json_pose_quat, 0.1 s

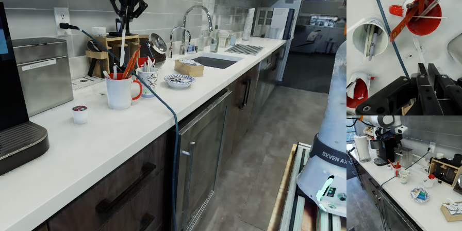R 683 10 274, 22 1 -98, 50 86 12, 11. Camera 95 642 331, 47 -78 -41, -85 -53 5
{"arm": {"position": [0.683, 0.010, 0.274], "rotation": [0.104, 0.266, 0.958, 0.036], "gripper": 0.011}}

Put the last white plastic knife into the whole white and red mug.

{"arm": {"position": [0.685, 0.030, 0.276], "rotation": [0.118, 0.244, 0.962, -0.011], "gripper": 0.000}}
